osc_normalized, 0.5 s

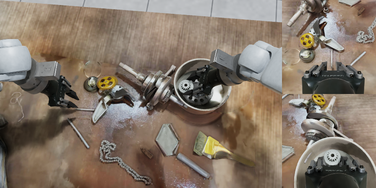R 519 -93 34, 4 52 -85, 100 -8 0, 49. L 393 239 64, 4 -37 -93, -99 -12 0, 25. Camera 99 -18 1032, 35 6 -94, 18 -98 0

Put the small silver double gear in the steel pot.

[0.001, -0.003, 0.000, 0.000, 0.000, 0.000, 0.80, -0.003, -0.003, -0.002, 0.000, 0.000, 0.000, 0.52]
